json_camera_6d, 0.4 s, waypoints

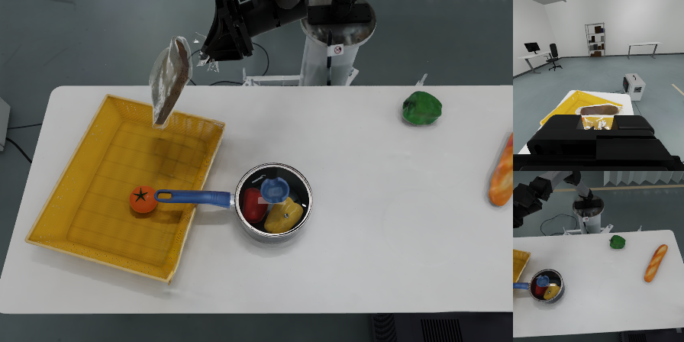R -93 -214 686, -94 30 14, -20 -86 48, 11. Camera 853, 0 -41 -91
{"arm": {"position": [-0.093, -0.214, 0.686], "rotation": [-0.262, -0.421, -0.869, -0.199, -0.857, 0.475], "gripper": 0.011}}

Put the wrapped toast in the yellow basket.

{"arm": {"position": [-0.194, -0.174, 0.723], "rotation": [-0.132, -0.334, -0.933, -0.251, -0.899, 0.358], "gripper": 0.000}}
